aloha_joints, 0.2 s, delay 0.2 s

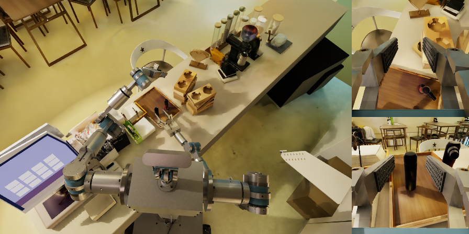R joints 111 -101 -115 -65 36 16 -37, 573 112 116, 78 58 -24, 59 -80 -1, 52. L joints -150 -94 133 -71 -23 75 -22, 766 100 330, 64 -31 -70, -43 -90 0, 41. Camera -162 -34 1406, 48 2 -87, 7 -100 2
[-2.624, -1.646, 2.328, -1.245, -0.403, 1.318, -0.382, 0.44, 1.934, -1.770, -2.001, -1.140, 0.625, 0.276, -0.652, 0.56]

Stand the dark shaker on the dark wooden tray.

[-2.624, -1.646, 2.328, -1.245, -0.403, 1.318, -0.382, 0.45, 1.879, -1.767, -1.977, -1.234, 0.605, 0.329, -0.662, 0.58]
